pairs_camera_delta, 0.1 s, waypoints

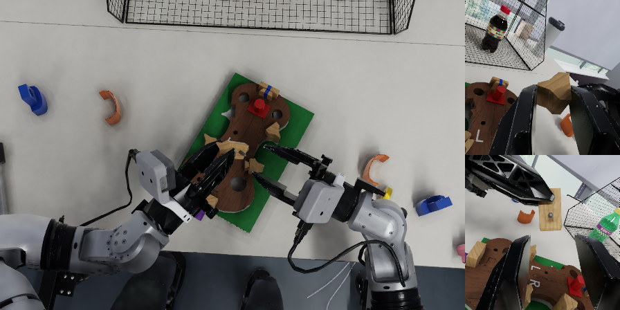R 45 11 673, -88 -45 18, 40 -89 -23, 37. L -13 -5 665, 67 -72 17, 63 43 -64, 23. Camera 823, 0 -23 -97

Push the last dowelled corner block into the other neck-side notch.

R: position x=-3 y=+1 z=-3 rotation rx=+0.4 ry=-0.5 rz=-0.3 grip=-1 | L: position x=+0 y=+0 z=+0 rotation rx=+0.0 ry=+0.2 rz=+0.2 grip=-12
